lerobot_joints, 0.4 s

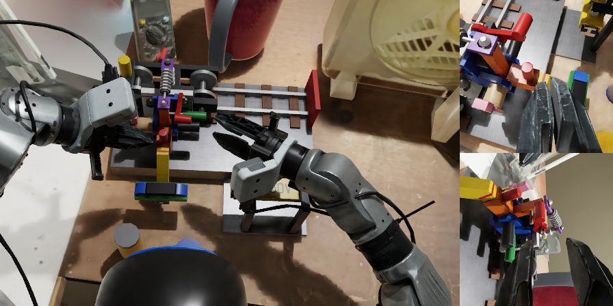R joints -36 -61 17 -19 4 -10 31, 325 -53 163, 54 82 -16, 36 -5 93, 25. L joints -80 62 -35 -3 -48 58 -64, 314 54 148, 16 -78 -61, -98 -20 0, 0. Camera -3 -2 716, 46 -10 -88, -5 -99 9
{"right_j1.pos": -36.0, "right_j2.pos": -61.2, "right_j3.pos": 17.3, "right_j4.pos": -18.8, "right_j5.pos": 4.3, "right_j6.pos": -9.8, "right_j7.pos": 31.2, "right_grip.pos": 31, "left_j1.pos": -79.7, "left_j2.pos": 62.3, "left_j3.pos": -35.0, "left_j4.pos": -3.0, "left_j5.pos": -47.7, "left_j6.pos": 58.2, "left_j7.pos": -64.0, "left_grip.pos": 0}

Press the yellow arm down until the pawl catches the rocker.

{"right_j1.pos": -24.7, "right_j2.pos": -63.7, "right_j3.pos": 7.0, "right_j4.pos": -24.3, "right_j5.pos": -16.6, "right_j6.pos": -15.9, "right_j7.pos": 12.8, "right_grip.pos": 32, "left_j1.pos": -80.5, "left_j2.pos": 56.6, "left_j3.pos": -37.8, "left_j4.pos": -2.7, "left_j5.pos": -46.1, "left_j6.pos": 59.8, "left_j7.pos": -59.9, "left_grip.pos": 0}
